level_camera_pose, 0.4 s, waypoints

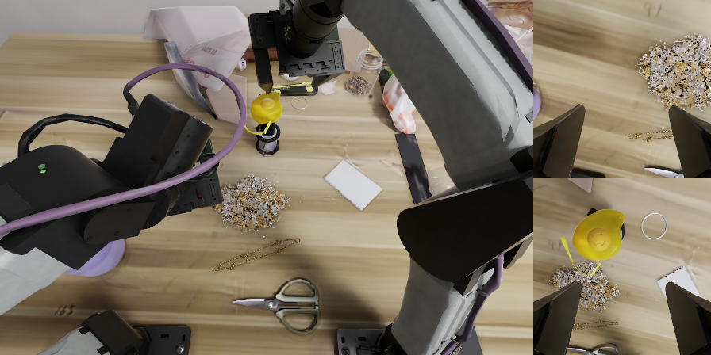R 46 314 372, -13 84 53, 98 2 21, 86. L -145 396 189, -14 77 62, 98 0 21, 87. Camera 554, 0 88 48, 100 0 0
R511578343487584553598502521086 L464599297486577562598500521087

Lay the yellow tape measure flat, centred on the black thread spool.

R518576344489581557599503515087
